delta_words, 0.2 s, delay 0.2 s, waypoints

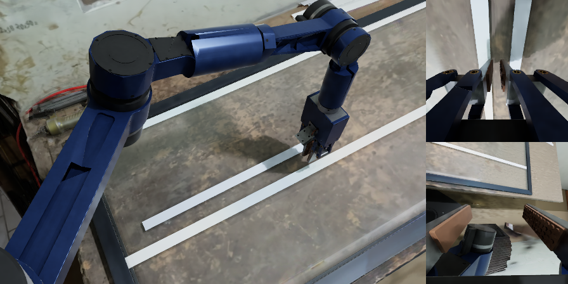R 756 429 176, -3 83 56, 85 -28 46, 75. L 205 711 421, 0 100 0, -47 0 88, 11. Camera 754, -3 84 54, 100 4 0

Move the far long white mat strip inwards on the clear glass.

R right 1 up 1 away 2 tipaway 0 L left 88 up 17 away 59 tipaway 1 cw 1 close 9
